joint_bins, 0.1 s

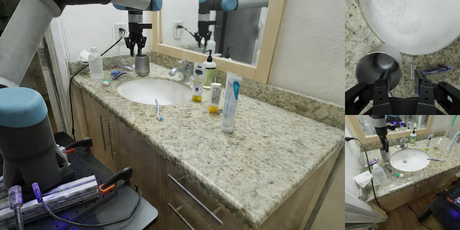R joints -159 -46 52 -94 -89 111, 672 407 130, -5 0 -100, -100 0 5, 38. Camera -92 -575 379, 66 60 -46, 68 -73 2

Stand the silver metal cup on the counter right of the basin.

128 128 129 127 128 128 114
